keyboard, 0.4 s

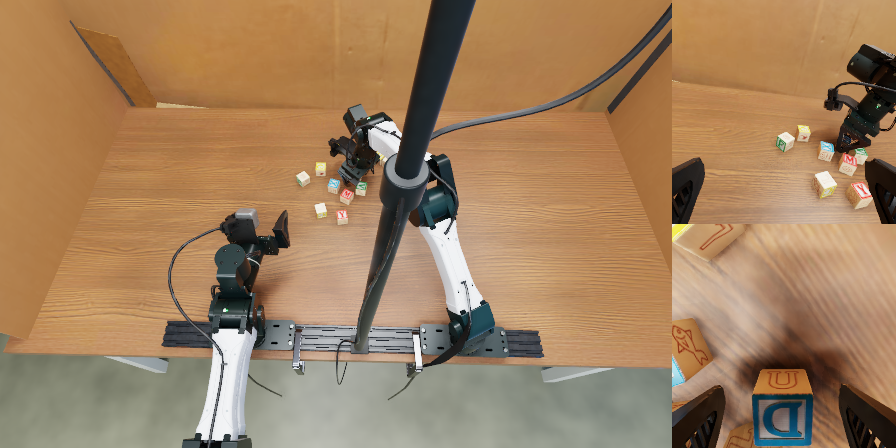R 43 905 669, -18 98 13, 63 1 78, 68. L -178 747 441, 17 9 98, 97 -18 -15, 98. Camera 930, -1 87 49, 100 1 0

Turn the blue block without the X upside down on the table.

R> a1 x43
